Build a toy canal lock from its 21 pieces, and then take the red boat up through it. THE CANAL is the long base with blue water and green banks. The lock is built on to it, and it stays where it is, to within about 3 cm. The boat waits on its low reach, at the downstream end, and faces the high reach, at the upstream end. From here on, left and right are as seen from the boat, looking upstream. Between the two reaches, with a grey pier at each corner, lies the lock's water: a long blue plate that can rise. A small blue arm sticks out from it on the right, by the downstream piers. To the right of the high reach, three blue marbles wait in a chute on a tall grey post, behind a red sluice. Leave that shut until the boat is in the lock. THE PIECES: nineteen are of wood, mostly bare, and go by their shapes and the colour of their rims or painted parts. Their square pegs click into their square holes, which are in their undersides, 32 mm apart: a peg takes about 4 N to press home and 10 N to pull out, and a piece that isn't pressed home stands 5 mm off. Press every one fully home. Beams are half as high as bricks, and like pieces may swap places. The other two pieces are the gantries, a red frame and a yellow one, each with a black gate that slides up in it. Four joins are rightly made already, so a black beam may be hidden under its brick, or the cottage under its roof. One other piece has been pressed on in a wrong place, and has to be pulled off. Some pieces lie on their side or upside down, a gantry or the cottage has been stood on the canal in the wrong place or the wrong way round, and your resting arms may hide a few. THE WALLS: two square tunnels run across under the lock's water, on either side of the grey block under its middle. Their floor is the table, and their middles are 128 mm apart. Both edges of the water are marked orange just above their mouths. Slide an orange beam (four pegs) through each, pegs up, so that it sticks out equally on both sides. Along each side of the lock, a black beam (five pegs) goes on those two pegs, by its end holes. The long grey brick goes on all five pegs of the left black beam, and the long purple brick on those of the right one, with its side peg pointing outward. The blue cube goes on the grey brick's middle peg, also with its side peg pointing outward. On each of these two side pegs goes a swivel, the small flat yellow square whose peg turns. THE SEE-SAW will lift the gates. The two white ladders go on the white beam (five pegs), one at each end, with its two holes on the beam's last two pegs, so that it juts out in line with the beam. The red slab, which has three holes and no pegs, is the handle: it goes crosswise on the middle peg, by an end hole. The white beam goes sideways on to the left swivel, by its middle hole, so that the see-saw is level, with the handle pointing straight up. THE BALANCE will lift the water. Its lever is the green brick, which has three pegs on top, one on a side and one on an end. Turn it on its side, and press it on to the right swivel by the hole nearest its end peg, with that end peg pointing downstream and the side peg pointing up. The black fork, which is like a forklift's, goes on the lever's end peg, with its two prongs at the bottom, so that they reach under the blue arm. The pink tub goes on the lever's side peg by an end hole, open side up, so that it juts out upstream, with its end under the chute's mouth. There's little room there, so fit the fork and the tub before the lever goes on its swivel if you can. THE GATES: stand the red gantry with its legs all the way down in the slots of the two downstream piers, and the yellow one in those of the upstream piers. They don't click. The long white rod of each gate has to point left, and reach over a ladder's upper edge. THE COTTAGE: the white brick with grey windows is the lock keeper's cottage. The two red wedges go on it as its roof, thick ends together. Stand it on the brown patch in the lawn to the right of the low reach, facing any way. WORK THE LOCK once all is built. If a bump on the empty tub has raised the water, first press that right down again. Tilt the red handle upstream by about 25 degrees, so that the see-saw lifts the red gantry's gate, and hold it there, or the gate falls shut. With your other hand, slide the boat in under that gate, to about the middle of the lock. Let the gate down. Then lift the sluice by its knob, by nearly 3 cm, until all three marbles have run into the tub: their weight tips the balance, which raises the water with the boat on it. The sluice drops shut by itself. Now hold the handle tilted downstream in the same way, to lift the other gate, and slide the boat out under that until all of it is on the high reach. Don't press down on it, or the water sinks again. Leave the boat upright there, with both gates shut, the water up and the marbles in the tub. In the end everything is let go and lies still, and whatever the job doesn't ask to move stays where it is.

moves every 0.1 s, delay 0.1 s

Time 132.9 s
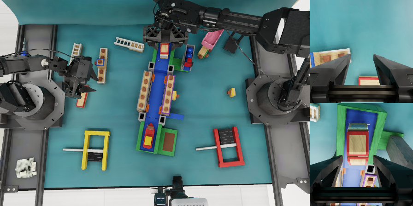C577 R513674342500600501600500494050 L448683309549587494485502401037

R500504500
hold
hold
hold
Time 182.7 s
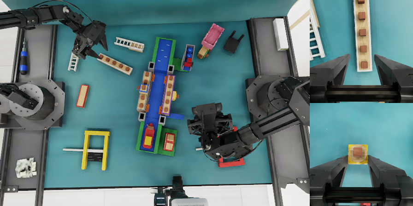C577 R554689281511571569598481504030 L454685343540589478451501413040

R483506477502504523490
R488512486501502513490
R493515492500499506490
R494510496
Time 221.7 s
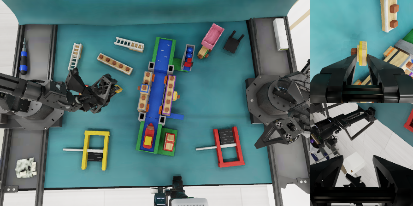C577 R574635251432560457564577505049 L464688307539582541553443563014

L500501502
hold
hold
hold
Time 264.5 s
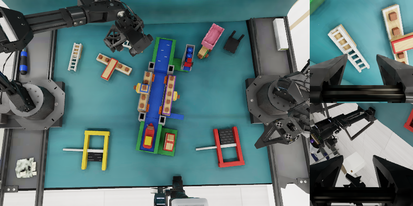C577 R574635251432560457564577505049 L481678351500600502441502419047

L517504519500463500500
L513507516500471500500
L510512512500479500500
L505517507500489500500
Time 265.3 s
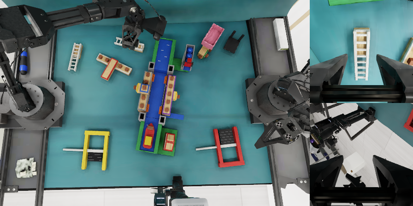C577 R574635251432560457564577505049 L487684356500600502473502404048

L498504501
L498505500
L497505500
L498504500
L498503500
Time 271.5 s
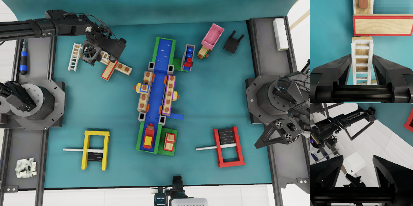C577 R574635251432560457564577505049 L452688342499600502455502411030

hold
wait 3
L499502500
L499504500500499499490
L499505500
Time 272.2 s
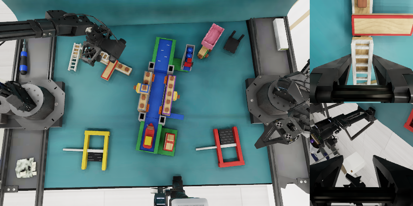C577 R574635251432560457564577505049 L452688342499600502455501410030

L500505501
L500503501
L499502500
hold
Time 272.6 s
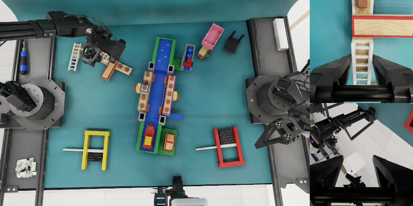C577 R574635251432560457564577505049 L452690342500600502456502410030

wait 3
L501500501
L501501501499501499490
L500502501
L500502501
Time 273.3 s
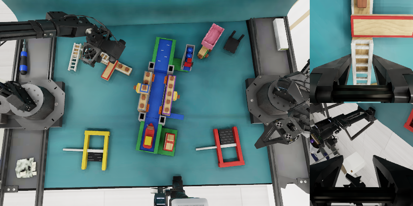C577 R574635251432560457564577505049 L451690342500600501455501410030

hold
L500502500
L500502500
L499503499
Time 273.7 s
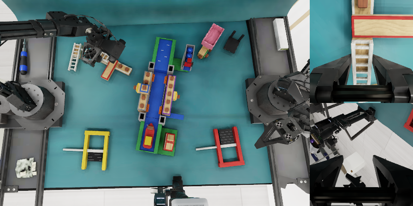C577 R574635251432560457564577505049 L452691342501600501456501410030

L499502499
L499502499500500501490
L499502499
hold
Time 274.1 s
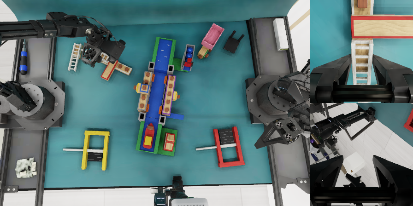C577 R574635251432560457564577505049 L451691342500600501455501410030

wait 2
L499503499
L499506499
L498508498499500501490
L497510497
L496511496498500502490
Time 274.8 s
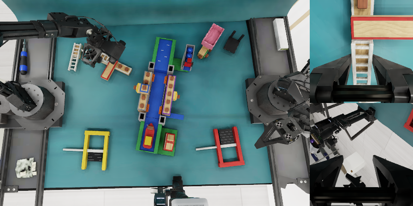C577 R574635251432560457564577505049 L451693342500600501456501410031

L495511496498500502490
L495512496498500503490
L494513495498500503490
L494513495498500503490
L494513496498500503490
L497507498499500501490
L501501500500500499490
hold
L500503500
L499503499
L500503500
L499503500
L499503499
L499503500
L499504499
L499503500
L500502500500500500520
L500500500500500500520
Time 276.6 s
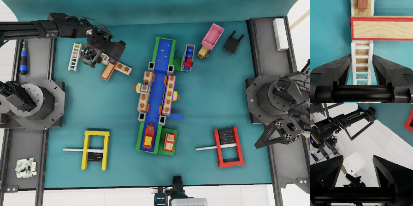C577 R574635251432560457564577505049 L451693342500600501456501410034

L500494500500500500515
L500487500
L501478501
L503469503
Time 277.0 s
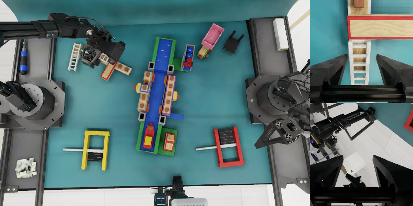C577 R574635251432560457564577505049 L450692341498600499456498410048

L505468504502500498500
L505470504502500498500
L505479505502500497500
L505485505502500497500
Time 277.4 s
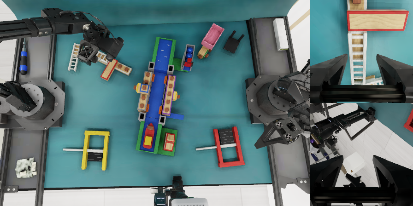C577 R574635251432560457564577505049 L450684341498600499455498411048

L505490505502500497500
L505491505502500497500
L505491505502500497500
L505492505502500498500
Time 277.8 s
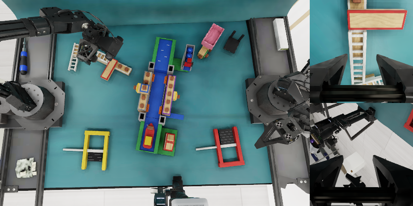C577 R574635251432560457564577505049 L450683341499600499456499410048

L504493503
L502496502
L502498501
hold
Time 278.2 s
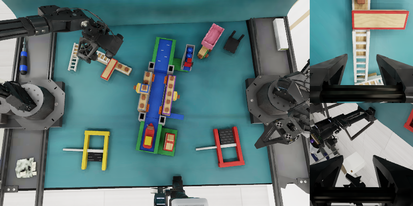C577 R574635251432560457564577505049 L451682342500600500456500410048

hold
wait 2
L497496502501493500500
L494491504502485501500
L487491505501475501500
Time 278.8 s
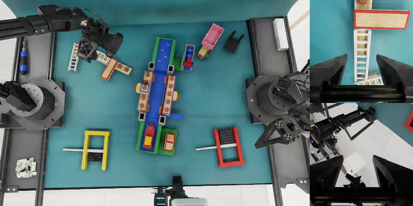C577 R574635251432560457564577505049 L450680343499600502466502406048

L481494505500469500500
L474497505500461500500
L469500502499456501500
L467502500499454501500
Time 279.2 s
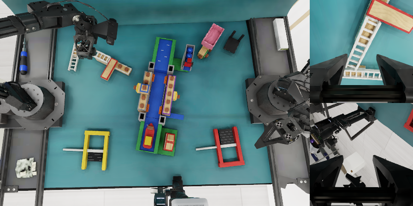C577 R574635251432560457564577505049 L444677346500600503508503400048

L466503498499454501500
L466503497499454501500
L467503496498454501500
L468503495498453500500
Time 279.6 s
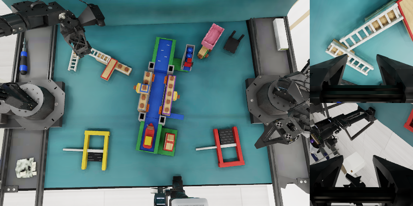C577 R574635251432560457564577505049 L434677347499600502561502421048

L469504494498453501500
L471505493499456501500
L473506491498460501500
L477509492499468501500
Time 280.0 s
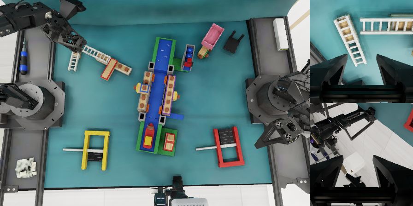C577 R574635251432560457564577505049 L424676346499600501594501466048

L482514493498475501500
L489521494498486501500
L493525495498494501500
L495520495498498502500
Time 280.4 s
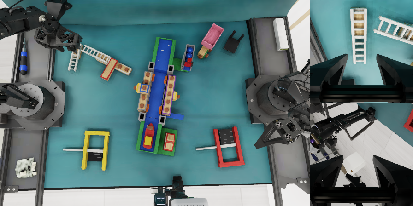C577 R574635251432560457564577505049 L421680346500600501599500486048

L495514495497499502500
L495510495497499502500
L495509495497500502500
L495509495497500502500
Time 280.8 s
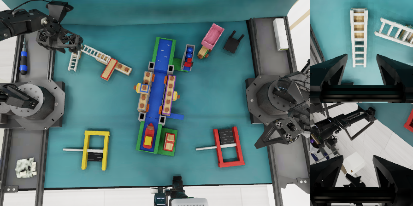C577 R574635251432560457564577505049 L421681346500600502599500487048

L495509495497499502500
L496507496
L497503498
hold
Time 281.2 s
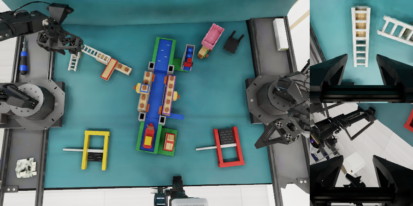C577 R574635251432560457564577505049 L420683345499600499599501487048

hold
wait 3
L500509500
L500517501
L500522501
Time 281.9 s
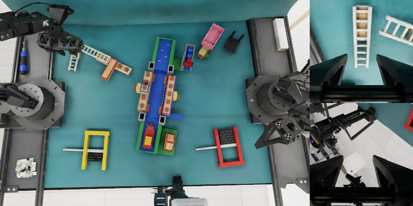C577 R574635251432560457564577505049 L419686345498600499599502487048

L500524501
L500520500
L500516500
L500509500
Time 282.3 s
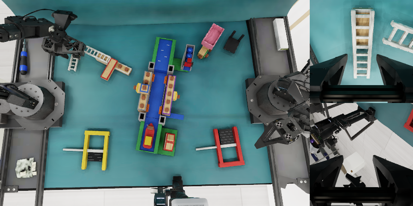C577 R574635251432560457564577505049 L419694345498600499599502487048

L501503501
hold
hold
hold
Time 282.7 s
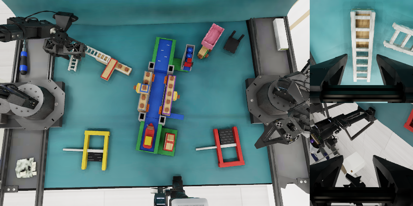C577 R574635251432560457564577505049 L419694345498600499599502487048

L500500500500500500467
L500500500500500500467
L500500500500500500479
L500500500500500500486
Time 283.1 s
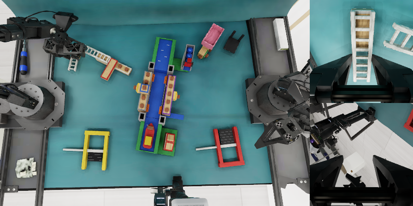C577 R574635251432560457564577505049 L419694345498600499599502487030

L501500500500500500486
L500500500500500500486
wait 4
L500487500
L500474500
L502459502
L505450505
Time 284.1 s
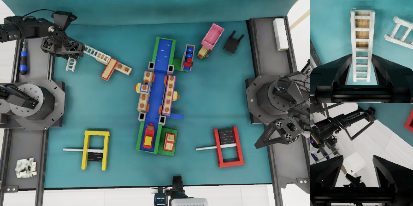C577 R574635251432560457564577505049 L418689344497600497599503488030

L519453493502490499490
L532458480502481499490
L543472466502476499490
L544484460502475499490
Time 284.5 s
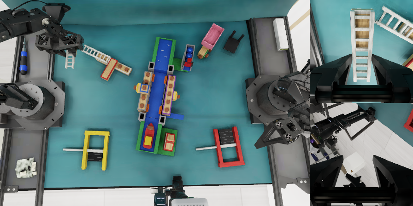C577 R574635251432560457564577505049 L425676338497600497599503511030

L541493455502474498490
L537498452502474498490
L527511456501478499490
L519523461501483499490
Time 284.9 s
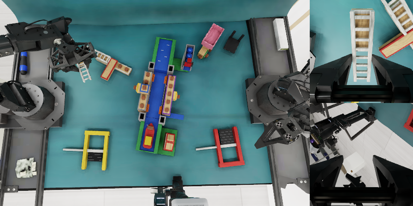C577 R574635251432560457564577505049 L438676322499600498589501545030

L510532477500491500490
L504536490
L500531497
L499525498
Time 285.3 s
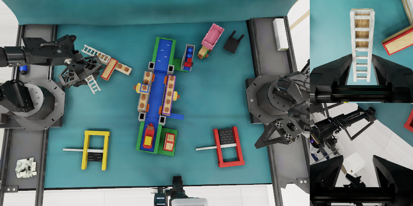C577 R574635251432560457564577505049 L440687316500600498585501552030

L499514498
L499507498
L499503498
L498502498
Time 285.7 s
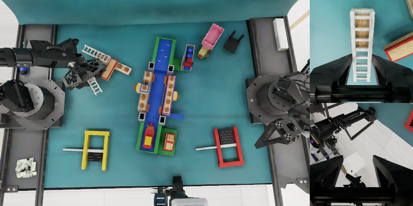C577 R574635251432560457564577505049 L440690316500600498585501552030

L498501498
L498501498
L499501498
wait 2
L499506499
L499512499
L500513499501501499490
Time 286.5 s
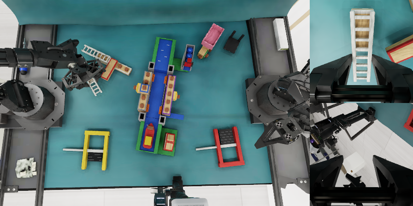C577 R574635251432560457564577505049 L440693316499600498585502552030

L501511500
L501506499
L500502500
hold
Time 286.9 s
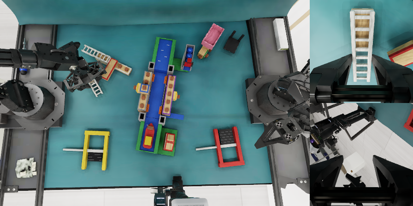C577 R574635251432560457564577505049 L440695316500600498585501552030

hold
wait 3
L500500500500500500520
L500500500500500500520
L500494500500500500515
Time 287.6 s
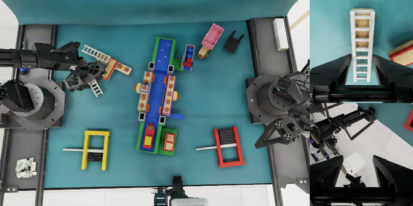C577 R574635251432560457564577505049 L440695316500600498585501552047

L500488500
L501479501
L503472502
L505471503
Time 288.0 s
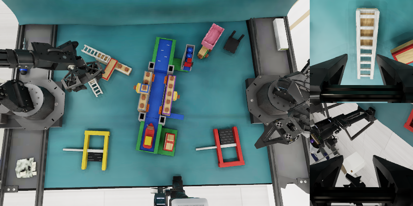C577 R574635251432560457564577505049 L438690315498600497585503552047

L506472503
L506481503
L506488503
L506493503
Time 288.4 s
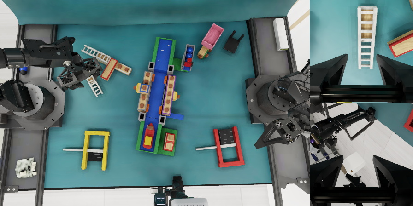C577 R574635251432560457564577505049 L438685315498600497585503552048

L506493503
L506494503
L506494503
L505495503
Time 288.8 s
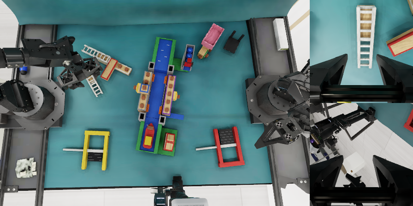C577 R574635251432560457564577505049 L439684316499600498585502552048

L503497502
hold
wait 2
L496496509
L491492518499500500500
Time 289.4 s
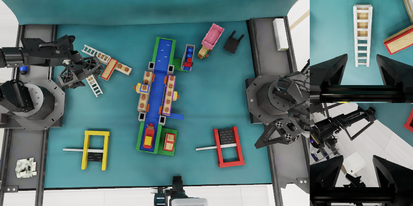C577 R574635251432560457564577505049 L439683317500600498586501551048

L486494524
L484499526
L489508516
L495514507
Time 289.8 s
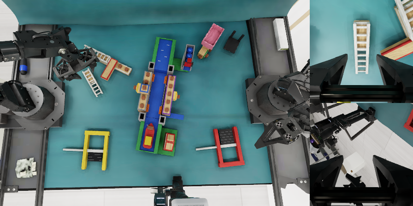C577 R574635251432560457564577505049 L436682325501600498585500552048

L497514500
L495510497
L494507497
L495506497
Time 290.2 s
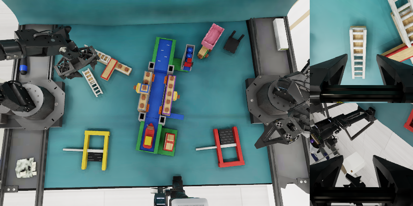C577 R574635251432560457564577505049 L436684325502600499585499552048

L495506497
L494506497
L495504498
L497503499
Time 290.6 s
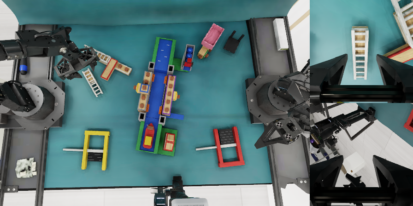C577 R574635251432560457564577505049 L435685324500600498586501552048

L498502500
hold
hold
hold
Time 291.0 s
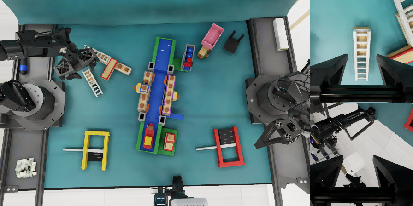C577 R574635251432560457564577505049 L435685324500600497585501552048

hold
L500509500
L501517501
L501523501
L500525500
L500521500
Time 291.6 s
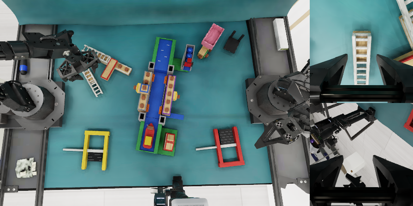C577 R574635251432560457564577505049 L435693325500600497585502552048

L500516500
L500509500
L500504500
hold
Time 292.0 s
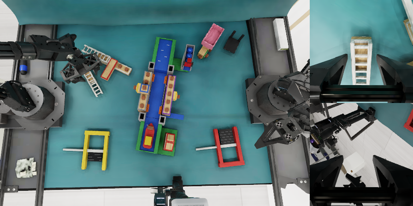C577 R574635251432560457564577505049 L435696325500600498585501552048

hold
hold
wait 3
L500500500501500500467
L501499500501500500467
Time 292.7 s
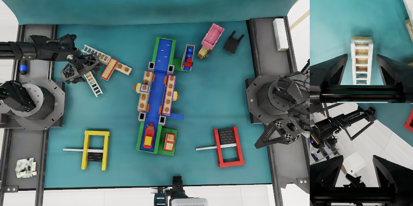C577 R574635251432560457564577505049 L435697325500600498586501552034

L501499500500500500479
L501499500500500500486
L501499500500500500486
L501499500501500500486
hold
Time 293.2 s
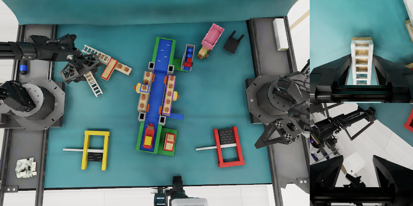C577 R574635251432560457564577505049 L435697325500600498585502552030

hold
hold
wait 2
L501487500
L500474500
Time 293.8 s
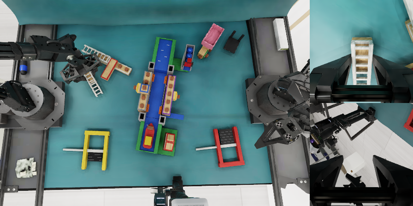C577 R574635251432560457564577505049 L434696324499600498585502552030

L510464503500496500490
L520461507500493500490
L538467513500485499490
L552474518501479499490
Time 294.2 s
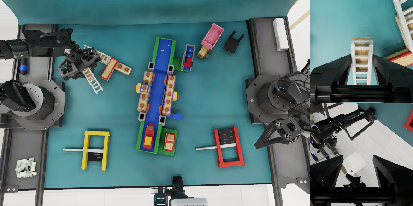C577 R574635251432560457564577505049 L442683327499600498577502564031

L562482519501475499490
L565487518500474500490
L562492514500476500490
L558496511500477500490
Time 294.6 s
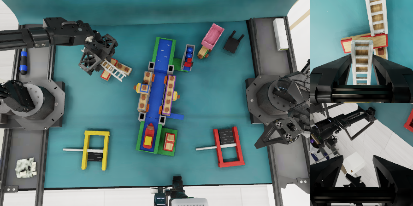C577 R574635251432560457564577505049 L460679331500600498555502583031

L539510506500486500490
L521522504501494499490
L508524503
L504521502
